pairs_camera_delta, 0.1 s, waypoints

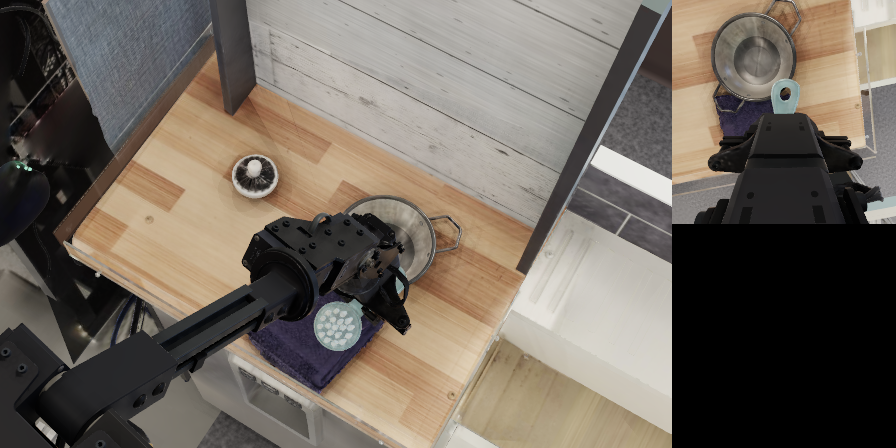R 25 65 823, 12 30 95, 73 63 -29, 20. Camera 849, 0 -41 -91

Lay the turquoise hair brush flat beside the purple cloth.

position x=+34 y=+29 z=+4 rotation rx=+0.0 ry=-0.7 rz=-1.6 grip=-11
